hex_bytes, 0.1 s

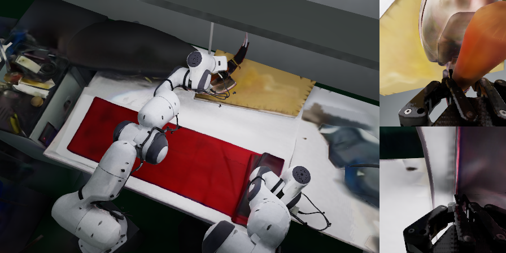R 393 1320 230, -1 100 0, -92 -1 40, 9. L 173 1248 846, 44 81 38, -66 1 75, 30. Camera 1362, 0 92 39, 100 0 0

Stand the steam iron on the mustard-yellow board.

7FD7FB803800800800FFF8028067FE800800800FFE
